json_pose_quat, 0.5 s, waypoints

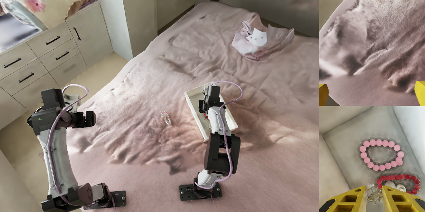R 408 -325 124, 55 -13 -82, -19 -98 3, 16. L 280 281 306, 48 1 -88, 1 -100 -1, 94. Camera -117 -39 979, 54 -3 -84, -8 -100 -2
{"right": {"position": [0.408, -0.325, 0.124], "rotation": [0.041, 0.951, -0.086, 0.294], "gripper": 0.016}, "left": {"position": [0.280, 0.281, 0.306], "rotation": [0.006, -0.969, -0.006, -0.247], "gripper": 0.094}}

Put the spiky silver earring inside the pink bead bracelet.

{"right": {"position": [0.438, -0.341, 0.110], "rotation": [0.053, 0.951, -0.074, 0.296], "gripper": 0.013}}
